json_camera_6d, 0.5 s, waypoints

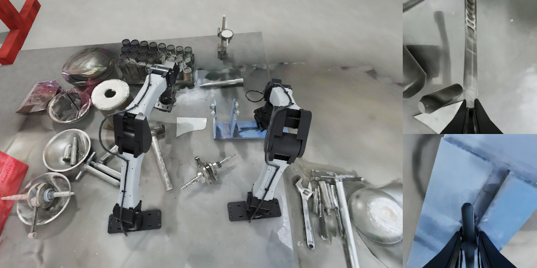R 270 -29 952, -1 49 87, 42 79 -44, 18. L -158 -115 964, -12 37 92, 24 -89 39, 6. Camera 873, -2 -48 -88
{"right": {"position": [0.270, -0.029, 0.952], "rotation": [0.908, -0.364, 0.209, 0.420, 0.794, -0.440], "gripper": 0.018}, "left": {"position": [-0.158, -0.115, 0.964], "rotation": [-0.962, -0.271, -0.016, 0.244, -0.888, 0.390], "gripper": 0.006}}

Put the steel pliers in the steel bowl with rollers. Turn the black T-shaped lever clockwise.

{"right": {"position": [0.272, -0.029, 0.952], "rotation": [0.909, -0.372, 0.191, 0.418, 0.794, -0.442], "gripper": 0.000}, "left": {"position": [-0.154, -0.112, 0.965], "rotation": [-0.959, -0.282, -0.010, 0.258, -0.891, 0.374], "gripper": 0.000}}
